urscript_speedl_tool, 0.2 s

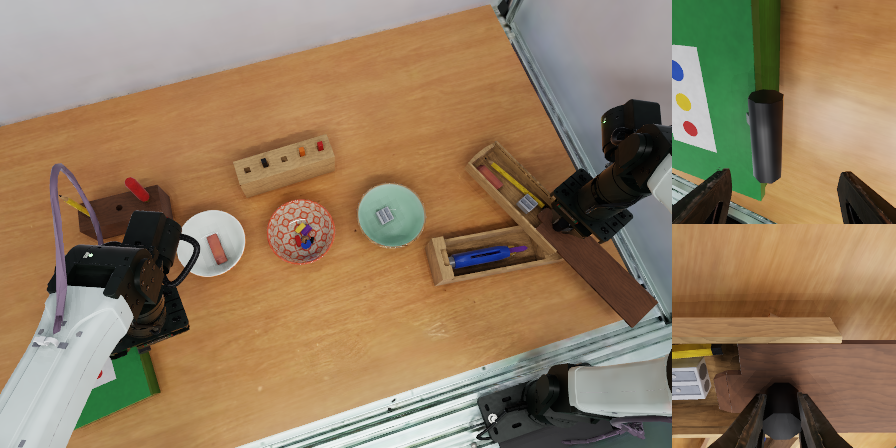R 379 680 222, 0 100 -2, 62 -1 -78, 18. L -281 664 44, -30 94 -17, 85 34 40, 57. Camera 759, 0 95 31, 100 0 0

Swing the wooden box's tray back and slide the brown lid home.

speedl(in_tool([-0.014, 0.000, 0.000, -0.01, 0.01, -0.69]), a=5) # right
rq_move(244) # right
speedl(in_tool([0.000, 0.003, 0.001, 0.00, -0.01, 0.01]), a=5) # left
rq_move(99) # left
